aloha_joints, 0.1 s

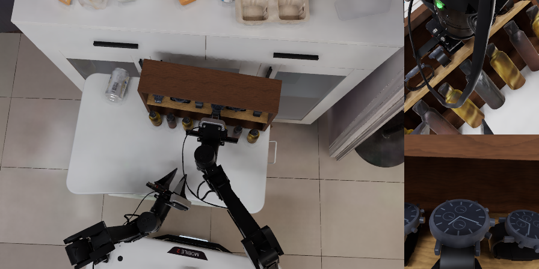R joints 43 116 87 19 40 10, 508 -14 169, 98 -1 -21, -1 -100 0, 21. L joints -54 90 21 83 -35 43, 298 69 134, 94 -33 5, -23 -76 -60, 40. Camera 171 -27 1394, 21 4 -98, 18 -98 0
[-0.938, 1.574, 0.372, 1.451, -0.603, 0.757, 0.45, 0.744, 2.016, 1.515, 0.334, 0.692, 0.176, 0.24]

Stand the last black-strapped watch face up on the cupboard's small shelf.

[-0.938, 1.574, 0.372, 1.451, -0.603, 0.757, 0.46, 0.731, 2.059, 1.548, 0.345, 0.666, 0.167, 0.00]
